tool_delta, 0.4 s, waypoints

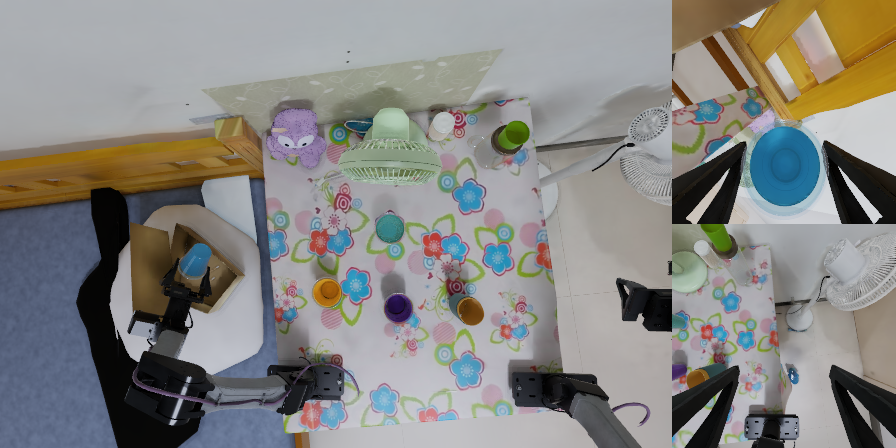R 514 741 -56, 1 87 50, 100 -2 1, 90. L -466 1033 -38, 22 21 95, -79 -54 30, 77. Camera 1057, -7 99 7, 100 7 0

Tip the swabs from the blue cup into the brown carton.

L500499501500500598499
